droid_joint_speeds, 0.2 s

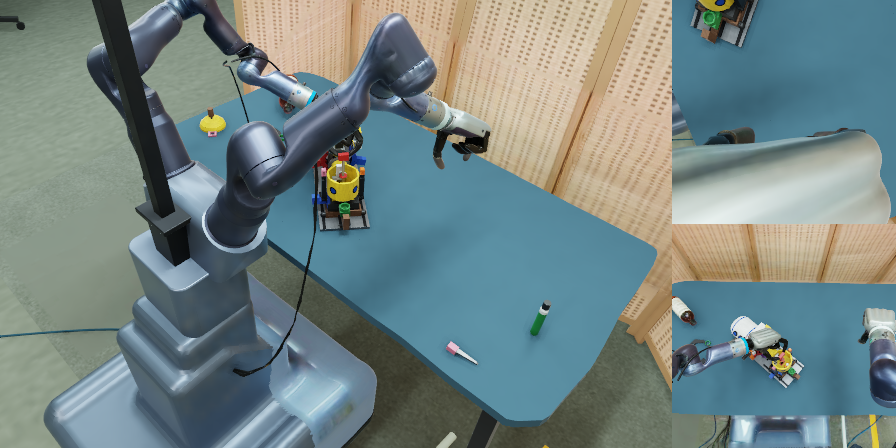R joints 79 -40 21 -112 49 62 -79, 462 -280 287, 5 17 -98, 96 -29 0, 55, tips -13 84 129, -27 129 150, -30 77 98, -43 78 81, -58 81 72. L joints -75 -73 0 -78 97 37 -54, 405 -2 183, -47 -59 -65, 78 -62 0, 25, tips -3 91 116, 15 113 147, 17 78 90, 32 83 76, 51 85 69. Camera -399 -758 994, 52 50 -69, 70 -71 1

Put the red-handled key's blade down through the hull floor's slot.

[0.00, 0.00, 0.00, 0.00, 0.00, 0.00, 0.00, 0.38, 0.000, 0.000, 0.000, 0.000, 0.000, 0.000, 0.000, 0.000, 0.000, 0.000, 0.000, 0.000, 0.000, 0.000, 0.000, 0.03, -0.09, 0.00, 0.07, 0.00, 0.01, 0.04, 1.00, 0.000, 0.000, 0.000, 0.000, 0.000, 0.000, 0.000, 0.000, 0.000, 0.000, 0.000, 0.000, 0.000, 0.000, 0.000]
